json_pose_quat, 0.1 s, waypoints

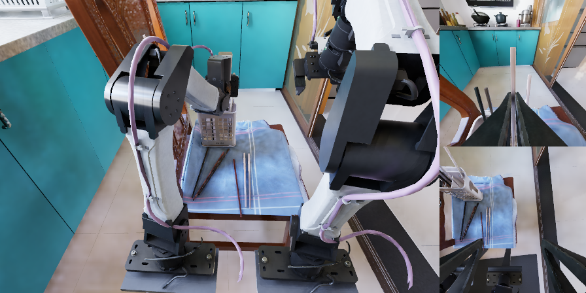R 279 -191 323, 49 0 -87, 1 -100 1, 90. L 502 52 263, 99 1 -14, 0 -100 -3, 5. Camera -240 1 556, 78 8 -62, 7 -100 -4
{"right": {"position": [0.279, -0.191, 0.323], "rotation": [0.003, 0.968, 0.005, 0.252], "gripper": 0.090}, "left": {"position": [0.502, 0.052, 0.263], "rotation": [0.013, -0.754, 0.010, -0.657], "gripper": 0.005}}

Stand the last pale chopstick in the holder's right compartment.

{"right": {"position": [0.278, -0.191, 0.323]}, "left": {"position": [0.503, 0.052, 0.224], "rotation": [0.010, -0.744, 0.018, -0.667], "gripper": 0.000}}
